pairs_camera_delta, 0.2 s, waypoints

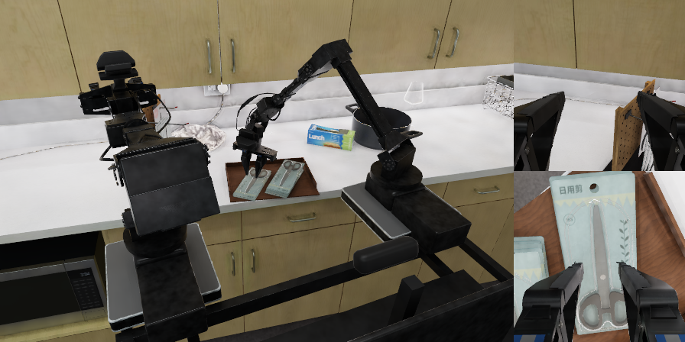R -17 8 1295, -14 89 44, -91 -29 29, 32. L -327 -194 848, -43 -51 74, 90 -22 37, 65. Camera 747, 0 -85 -53

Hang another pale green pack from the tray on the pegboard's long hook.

R: position x=+3 y=+7 z=+4 rotation rx=+0.9 ry=+0.0 rz=-2.9 grip=+1 | L: position x=+0 y=+0 z=+0 rotation rx=+0.1 ry=-0.1 rz=+0.2
